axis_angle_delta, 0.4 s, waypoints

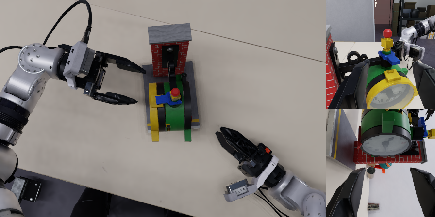R 268 -124 95, 50 87 3, -1 -3 100, 55. L 309 49 193, -8 -100 1, -100 8 0, 49. Camera 142 -30 848, 20 4 -98, 18 -98 0

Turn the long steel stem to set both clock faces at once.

right position: 0.4 -1.2 -0.1; rotation: -0.98 0.03 -0.19 0.8; gripper: 5.5
left position: 0.1 1.1 -0.7; rotation: 0.76 0.60 0.25 0.5; gripper: 5.0
